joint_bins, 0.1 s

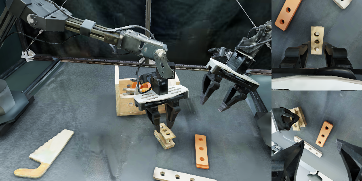R joints -14 -31 57 23 42 46, 5 -215 119, -17 43 -89, 23 -86 -46, 60. L joints 1 43 -26 -8 68 -118, -26 -86 47, -14 -10 -99, -52 86 -1, 28. Camera -495 -67 480, 83 11 -55, 13 -99 0

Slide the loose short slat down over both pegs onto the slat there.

128 128 128 128 128 128 255 128 128 128 128 128 128 72
